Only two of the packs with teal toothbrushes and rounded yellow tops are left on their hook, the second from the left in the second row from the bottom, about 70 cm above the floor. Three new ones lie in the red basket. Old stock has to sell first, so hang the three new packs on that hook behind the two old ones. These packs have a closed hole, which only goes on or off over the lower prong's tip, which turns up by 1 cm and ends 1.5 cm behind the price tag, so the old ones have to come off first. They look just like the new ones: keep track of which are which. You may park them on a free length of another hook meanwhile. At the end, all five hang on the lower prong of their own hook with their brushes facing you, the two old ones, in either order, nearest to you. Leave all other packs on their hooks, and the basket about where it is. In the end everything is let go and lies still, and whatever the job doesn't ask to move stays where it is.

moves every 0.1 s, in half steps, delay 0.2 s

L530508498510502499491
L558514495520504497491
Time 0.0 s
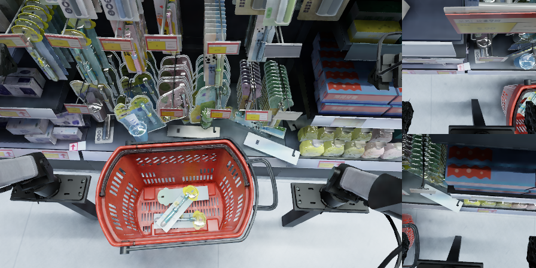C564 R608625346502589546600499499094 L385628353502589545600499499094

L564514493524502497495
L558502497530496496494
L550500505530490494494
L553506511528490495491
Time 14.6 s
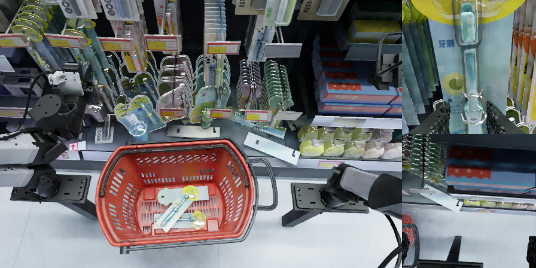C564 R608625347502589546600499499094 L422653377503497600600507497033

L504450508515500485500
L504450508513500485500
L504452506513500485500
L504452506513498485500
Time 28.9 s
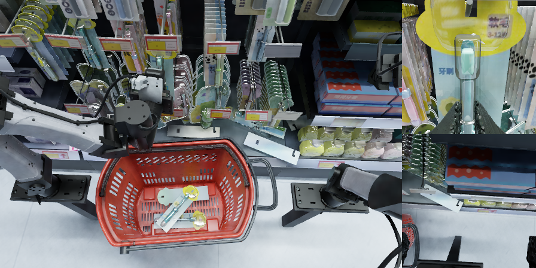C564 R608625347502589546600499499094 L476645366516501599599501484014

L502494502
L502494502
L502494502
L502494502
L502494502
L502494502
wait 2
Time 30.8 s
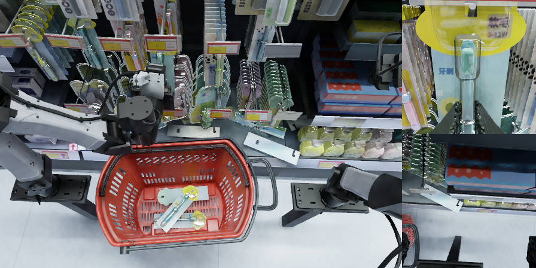C564 R608625347502589546600499499094 L476645369512501599599500488014

hold
hold
hold
hold
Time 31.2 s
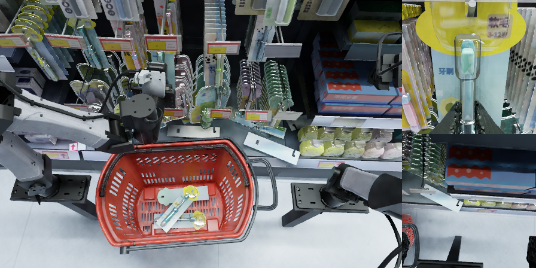C564 R608625347502589546600499499094 L476645370511501599599501489014

hold
L502504506502498500490
L503510514502496500490
L503514522504494500490
L499514526504492500490
L502506532506492498490
L502500536506492498490
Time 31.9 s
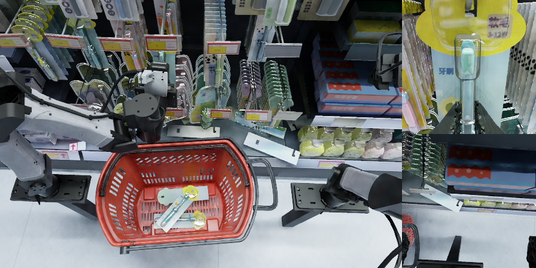C564 R608625347502589546600499499094 L477648373508500600600502492014

L502502538506494498490
L502502536506494500490
L501502524
L503502514
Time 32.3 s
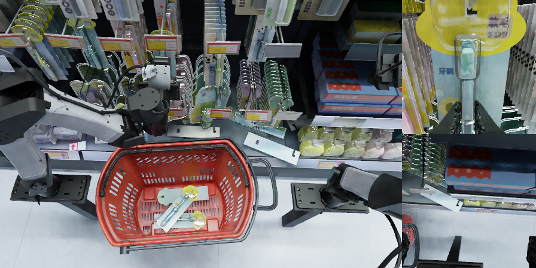C564 R608625347502589546600499499094 L477648379503498600600500497014

L502502504502502502519
L502502502502502500519
L502502502500502500516
L504504502
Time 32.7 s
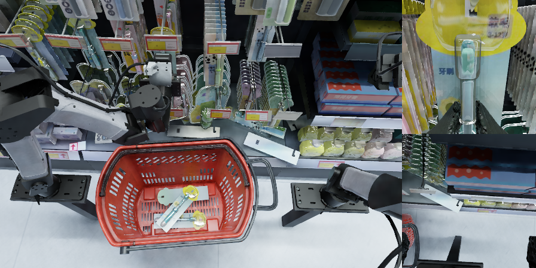C564 R608625347502589546600499499094 L476648380501497600600500499031

L504504502
L504506502
L502508470496510502500
L503510440490518503500
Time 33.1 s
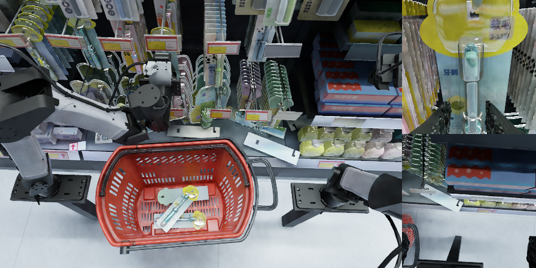C564 R608625347502589546600499499094 L476648381501496600600500499031

L501510442490516505500
L479504435490516503500
L459504438490514503500
L429508446492510506500
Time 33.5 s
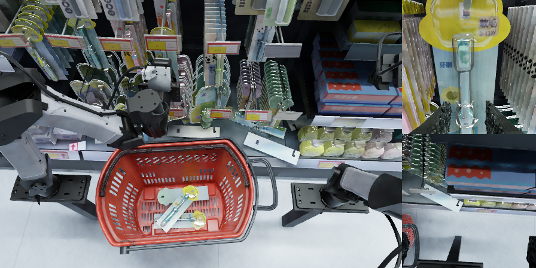C564 R608625347502589546600499499094 L478646374507499600600499493031

L416504458498506504500
L406506473
L433510482
L431504482502500504500
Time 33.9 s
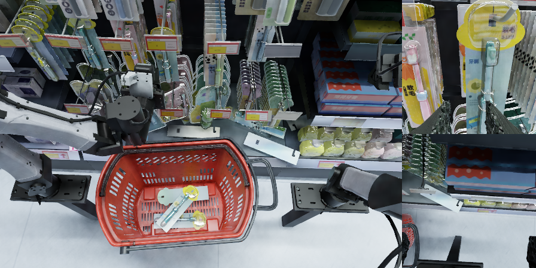C564 R608625347502589546600499499094 L466646368511500599599499489031

L423504482504498504500
L405508481504498506500
L427500486
L427492488504496500500
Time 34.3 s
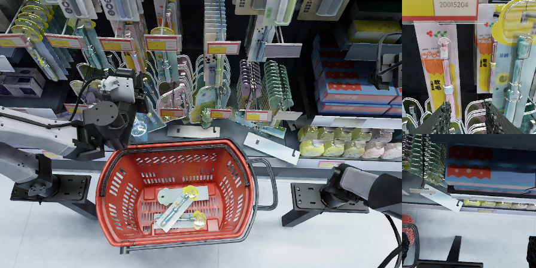C564 R608625347502589546600499499094 L456646365511499599599500489031

L423496488504496504500
L409502487502494506500
L405504487502494508500
L417512488501496512500
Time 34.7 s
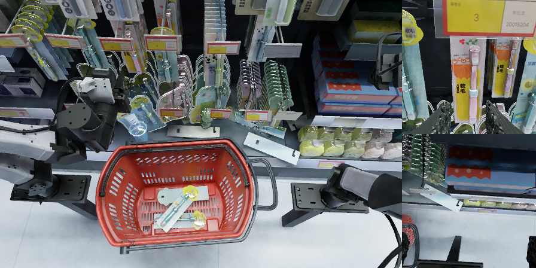C564 R608625347502589546600499499094 L444641364508495600600495492031

L429524490499496518500
L452532493497498520500
L466538492497500522500
L472542494497500522500
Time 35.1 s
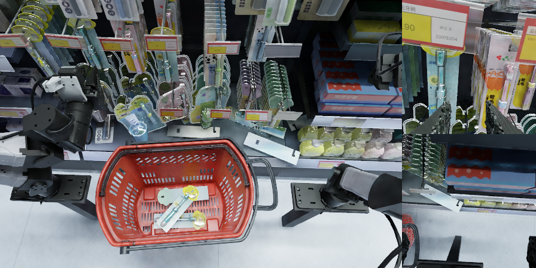C564 R608625347502589546600499499094 L432637362503492600599490496031

L472542494497500520500
L474538493497502516500
L480534493499502516500
L484536495497504516500
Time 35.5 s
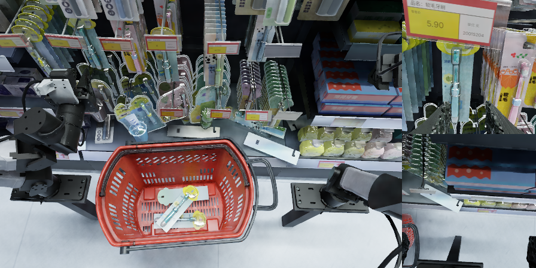C564 R608625347502589546600499499094 L427638362501492600600493498031

L488538495497504516500
L488536497497504516500
L492536496497504516500
L500534498497506516500
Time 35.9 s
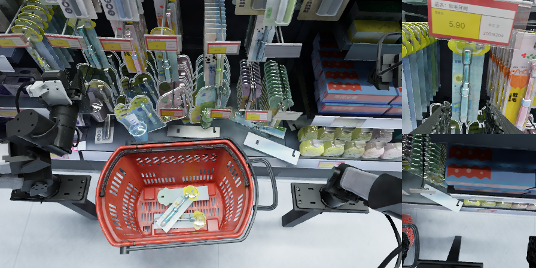C564 R608625347502589546600499499094 L423639361500492600600493500031

L506534498497506516500
L508536498497506516500
L508534498497506514500
L508532498497506512500
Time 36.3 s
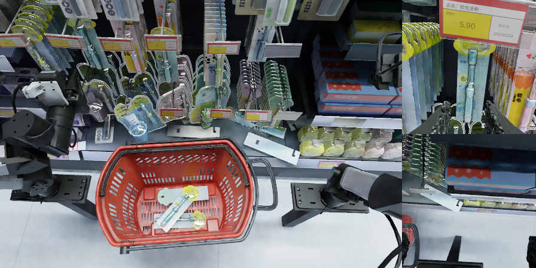C564 R608625347502589546600499499094 L422639361499491600600493500031

L508530498499506512500
L508530498499506512500
L508528498499506512500
L508526498499506510500
L508524498498506508500
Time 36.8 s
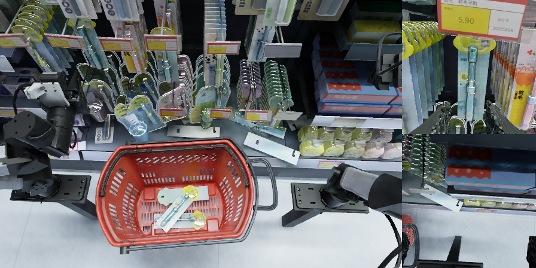C564 R608625347502589546600499499094 L422640361499492600600496501031

L508524498498506508500
L508524498498506508500
L508524498498506508500
L508524498498506508500
L508524498498506508500
L508520498498506506500
L506512498500506504500
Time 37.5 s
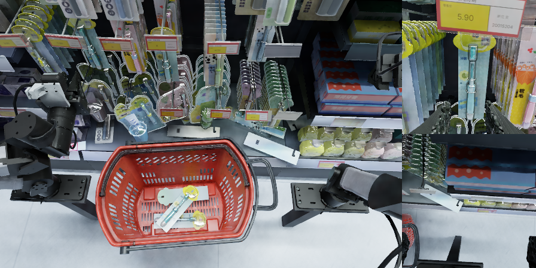C564 R608625347502589546600499499094 L422641361499492600600497500031

L504506500
L502504500
hold
hold
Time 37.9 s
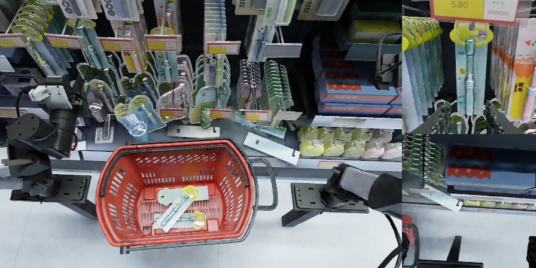C564 R608625347502589546600499499094 L422643361501492600600499499031

hold
hold
hold
L500504500
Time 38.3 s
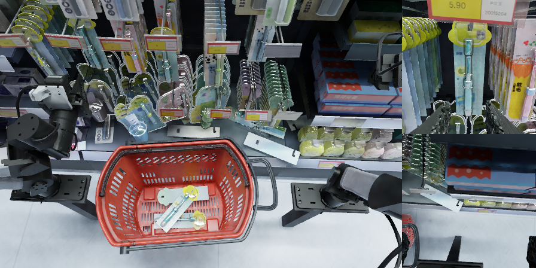C564 R608625347502589546600499499094 L423642361502492600600498498031

hold
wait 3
L499510524502500502500
L501518548506500502500
L503520562508500500500
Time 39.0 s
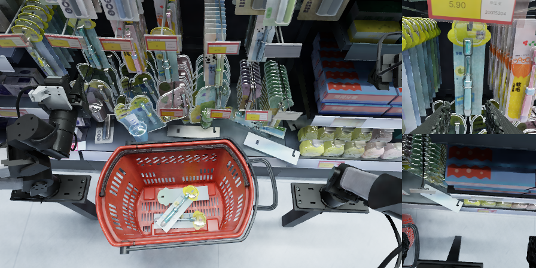C564 R608625347502589546600499499094 L422643361502492600600499498031

L517512559512508493500
L521490551517514483500
L517476547523514477500
L515468547525512475500
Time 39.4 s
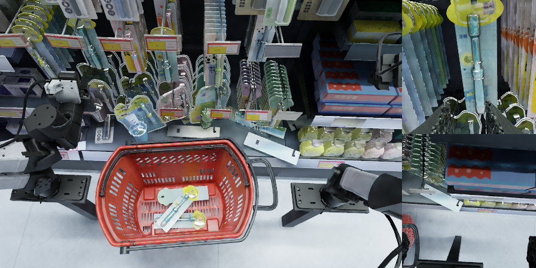C564 R608625347502589546600499499094 L421653372498496600599510502031

L513466549527510475500
L511458550527510475500
L511446550529508474500
L514432535529508472500
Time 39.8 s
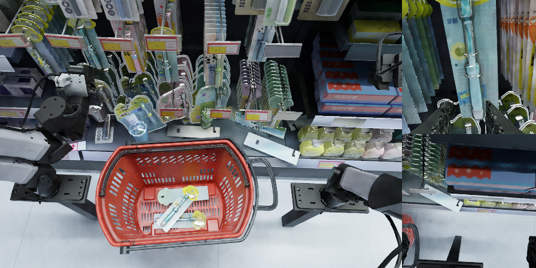C564 R608625347502589546600499499094 L421659380501496600599512500031

L516428535527506473500
L514438533521506477500
L510450536517502481500
L509462528513502483500
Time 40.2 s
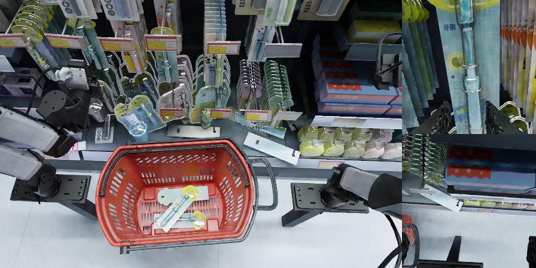C564 R608625347502589546600499499094 L422655386502490599600507498031

L509466524513502485500
L507464524513502483500
L505462526513502483500
L505460528513502483500
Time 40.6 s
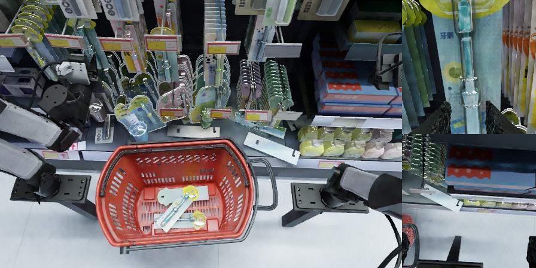C564 R608625347502589546600499499094 L422655389503490599600507498031

L505462528513502485500
L507468524511502485500
L509470516511502487500
L507470512511500485500
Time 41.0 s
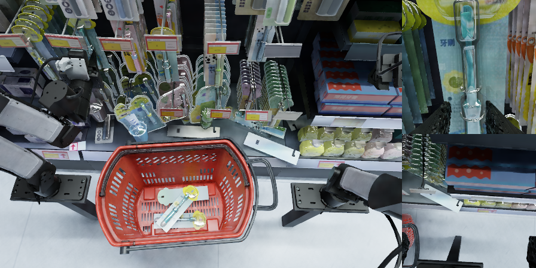C564 R608625347502589546600499499094 L422654391503489599600506498031

L505468512511500485500
L505466510511500485500
L505466510511500485500
L505466510511500485500
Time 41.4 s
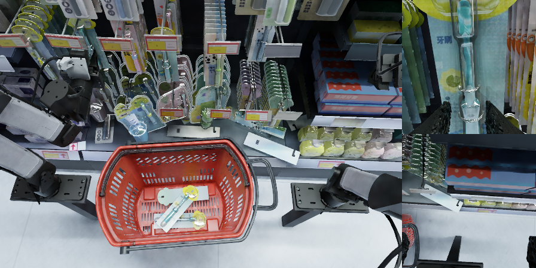C564 R608625347502589546600499499094 L422654392503489599600505497031

L505466510511500485500
L505466510511500487500
L505466510511500487500
L504470508511500487500
L502476506509500489500
L502476506509500489500
L502478506507500490500
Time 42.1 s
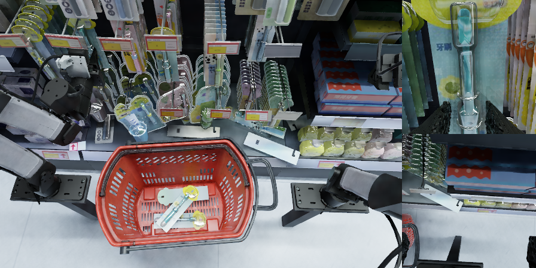C564 R608625347502589546600499499094 L423653392503487599600504497031

L502478506507500490500
L502478506508500492500
L502478506508500492500
L502478506508500492500
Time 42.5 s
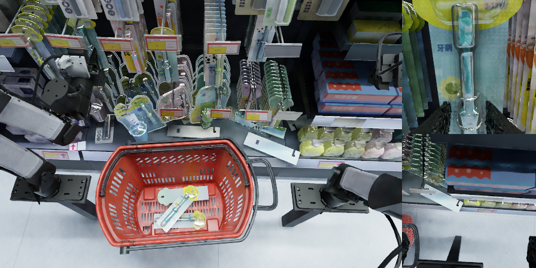C564 R608625347502589546600499499094 L423653392503487599600503497031

L502478506508500492500
L502478506508500492500
L502478506508500492500
L502480504508500494500
L500486502506500494500
L500494502
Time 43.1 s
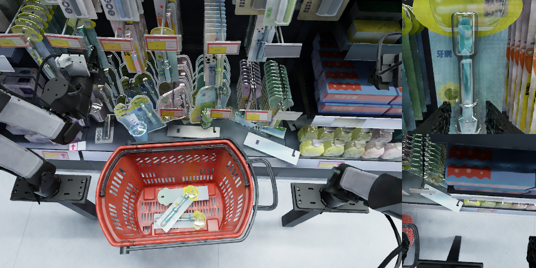C564 R608625347502589546600499499094 L423651393503485599600501497031

hold
hold
hold
hold
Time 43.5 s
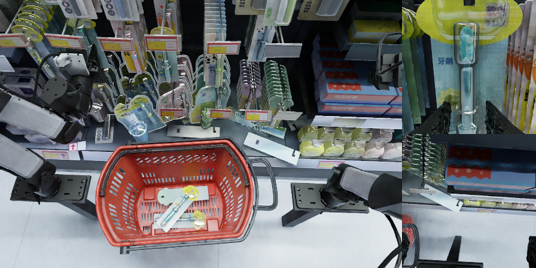C564 R608625347502589546600499499094 L423650393503484599600500497031

hold
hold
hold
hold
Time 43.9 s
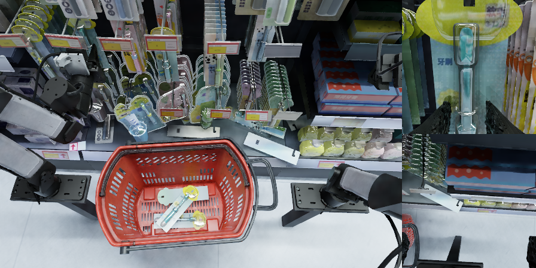C564 R608625347502589546600499499094 L423650393503484599600499497031

L500500500500498502469
L500500500500498502469
L500500500500500502487
L498500498500498502487
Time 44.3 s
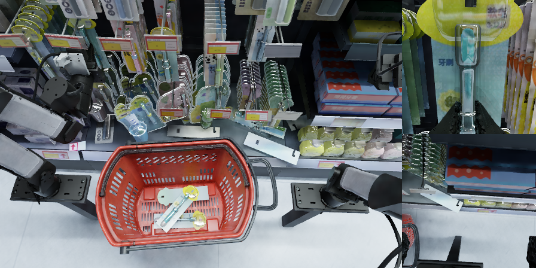C564 R608625347502589546600499499094 L423650393503484599600499497014

L498500498500498502487
L499500480
L498502462498500502490
L495502448
L491502436494498502490
L491510440488496505490
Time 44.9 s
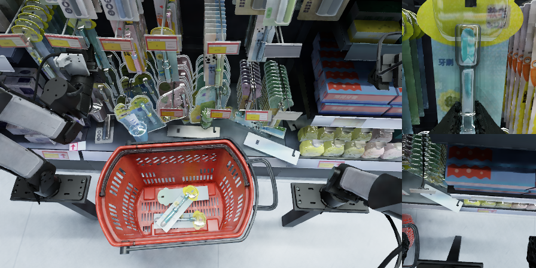C564 R608625347502589546600499499094 L424648390504482598600498496014

L489514445482496507490
L487512449480494507490
L487512449480496505490
L489512450480496503490
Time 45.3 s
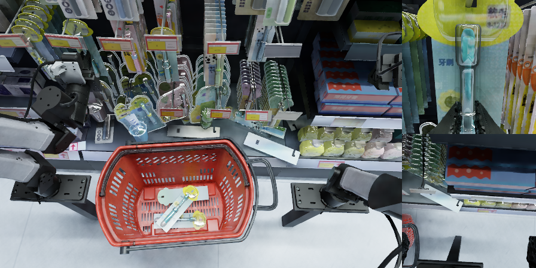C564 R608625347502589546600499499094 L423648382504487599600499496014

L489512450482496503490
L490508456484496503490
L488506463486494503490
L488502471486494505490
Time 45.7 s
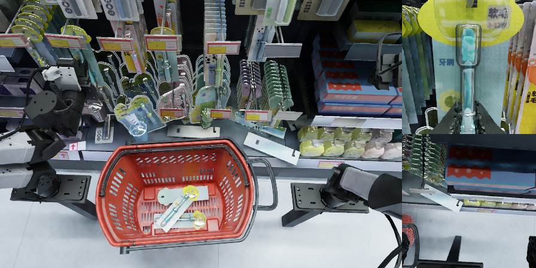C564 R608625347502589546600499499094 L423647375505495600600499495014

L491498474486492505490
L489496477488492505490
L489494477490494505490
L489498481492494504490
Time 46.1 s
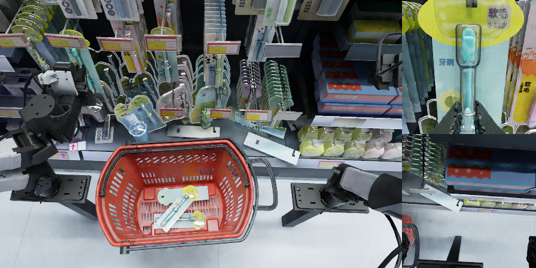C564 R608625347502589546600499499094 L423647371505499600600498495014

L489500483492494504490
L489502481494494504490
L489502483494494504490
L489504481496494506490
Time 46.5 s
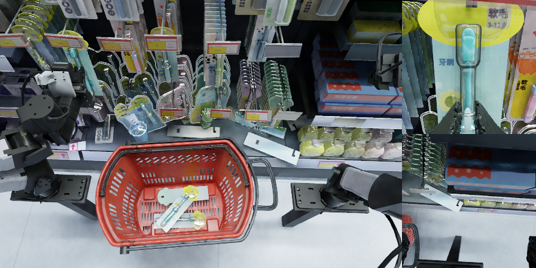C564 R608625347502589546600499499094 L423645369505501600600498495014

L489506481496494506490
L487506481496494506490
L487506487496494506490
L486506493496494506490
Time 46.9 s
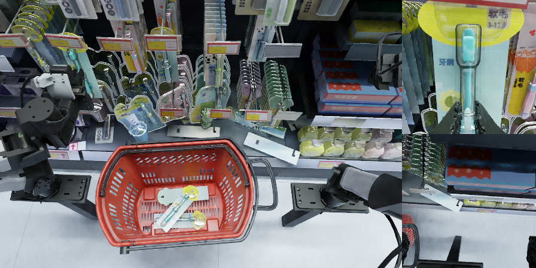C564 R608625347502589546600499499094 L424645366505502600600498495014

L488506495496494506490
L488504495498494504490
L488502495498494504490
L488500495498494504490
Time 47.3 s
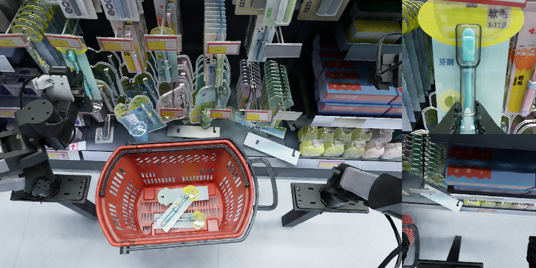C564 R608625347502589546600499499094 L423645366504502600600498496014

L490500495
L490500495
L490500495
L490502495
